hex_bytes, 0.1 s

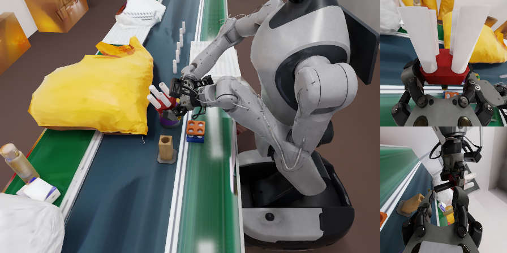R -20 658 796, -10 -23 -97, -42 -87 25, 46. L -92 623 708, -91 38 15, 6 -24 97, 96. Camera 919, 0 73 69, 100 0 0

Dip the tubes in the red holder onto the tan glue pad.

8008008008008008009EF7E68457F177E6B17E08A3
